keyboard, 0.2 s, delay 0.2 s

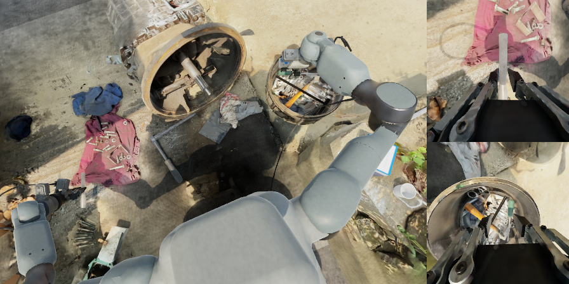R 351 1130 545, -1 99 15, -2 -15 99, 49. L -606 1232 21, 16 93 33, 99 -16 -1, 22. Camera 1343, 0 98 19, 100 0 0

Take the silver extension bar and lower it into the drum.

R> a39 r10 s40 k9 e2 j8 L> d52 r14 w14 i3 e1 l7 x22
